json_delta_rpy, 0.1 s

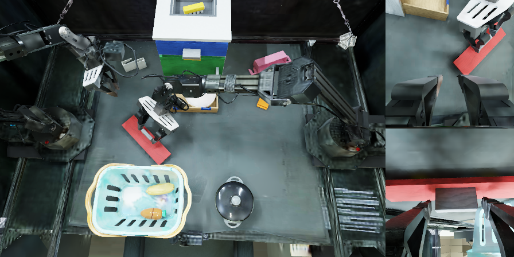R -6 171 41, -42 40 -82, -69 -73 0, 62. L 114 267 126, -23 -42 -87, -96 -5 28, 21. Camera -244 3 777, 34 2 -94, 3 -100 -1

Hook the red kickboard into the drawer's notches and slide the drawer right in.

{"right": {"grip": 0.91}, "left": {"grip": 0.33}}
